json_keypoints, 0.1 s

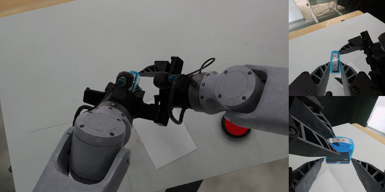R 353 -44 99, 41 71 -58, 87 -50 0, 61. L 348 -32 131, 56 -32 -77, -49 -87 0, 19. Camera 104 2 1007, 25 -6 -97, -25 -97 0
{"right": {"points": [303.9, -128.9, 168.1, 317.5, -23.6, 99.1, 387.9, -64.1, 98.9]}, "left": {"points": [281.5, 6.2, 223.0, 338.8, -49.2, 131.2, 358.1, -14.8, 131.0]}}

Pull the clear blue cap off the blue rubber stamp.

{"right": {"points": [304.4, -128.9, 168.5, 323.1, -26.7, 99.2, 383.0, -61.1, 99.1]}, "left": {"points": [281.6, 6.2, 223.0, 343.7, -40.7, 131.2, 353.5, -23.2, 131.1]}}
